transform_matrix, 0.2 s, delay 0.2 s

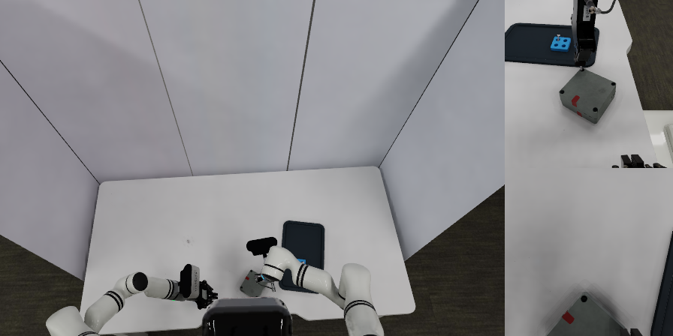R 291 -67 69, 13 2 -99, 17 -99 0, 6. L 232 118 83, 3 -62 -79, -100 -4 0, 6. Camera -9 -13 1401, 49 -1 -87, -3 -100 0
right matrix: 0.978 0.166 0.127 0.291 0.164 -0.986 0.025 -0.067 0.129 -0.003 -0.992 0.069; gripper: 0.006
left matrix: 0.027 -0.999 0.026 0.232 -0.785 -0.038 -0.619 0.118 0.619 -0.004 -0.785 0.083; gripper: 0.006

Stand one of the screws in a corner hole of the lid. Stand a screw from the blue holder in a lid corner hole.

right matrix: 0.978 0.169 0.125 0.290 0.167 -0.986 0.027 -0.066 0.127 -0.005 -0.992 0.064; gripper: 0.000
left matrix: 0.027 -0.999 0.026 0.232 -0.785 -0.037 -0.619 0.118 0.619 -0.004 -0.785 0.084; gripper: 0.000
